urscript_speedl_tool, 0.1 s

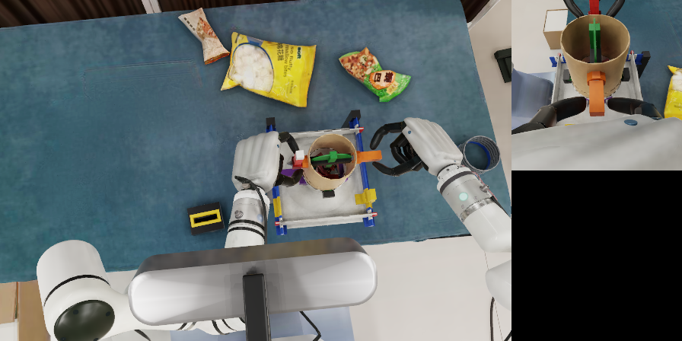R 217 775 207, -75 65 -6, -7 2 100, 23, tips 1 101 117, -13 123 146, -18 69 92, -34 75 80, -50 77 69. L 77 774 195, 76 64 11, -12 -3 99, 27, tips -2 98 118, 17 123 146, 21 69 88, 37 74 78, 53 78 69. Camera 1119, 0 97 23, 100 0 0

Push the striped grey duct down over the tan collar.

speedl(in_tool([0.000, 0.000, 0.000, 0.00, 0.00, 0.00]), a=5) # right
rq_move(181) # right
set_thumb([0.000, 0.000, 0.000]) # right
set_index([0.000, 0.000, 0.000]) # right
set_middle([0.000, 0.000, 0.000]) # right
set_ring([0.000, 0.000, 0.000]) # right
set_little([0.000, 0.000, 0.000]) # right
speedl(in_tool([0.000, 0.000, 0.000, 0.00, 0.00, 0.00]), a=5) # left
rq_move(169) # left
set_thumb([0.000, 0.000, 0.000]) # left
set_index([0.000, 0.000, 0.000]) # left
set_middle([0.000, 0.000, 0.000]) # left
set_ring([0.000, 0.000, 0.000]) # left
set_little([0.000, 0.000, 0.000]) # left
